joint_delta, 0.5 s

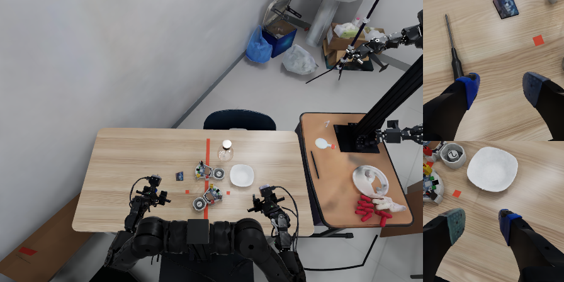R joints -47 40 27 119 44 19 -30, 227 -243 191, 72 25 -65, 33 -94 0, 33. L joints 21 -40 -3 111 -42 -5 52, 252 208 124, 53 -22 -82, -28 -96 8, 44. Camera -127 -34 1291, 49 1 -87, 2 -100 1

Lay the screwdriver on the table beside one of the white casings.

R500500504504504495496499 L297499595344506553654499
